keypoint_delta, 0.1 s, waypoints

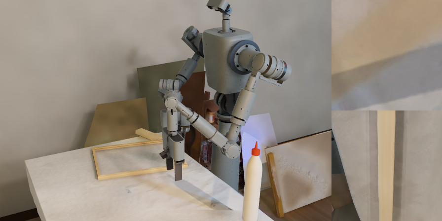R 52 815 1760, 0 100 0, -96 0 -27, 78. L 35 768 1354, 4 100 0, -34 1 94, 88. Camera 875, 0 34 94, 100 0 0

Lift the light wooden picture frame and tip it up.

R497520503474499494527500510 L500500500501499497498500505
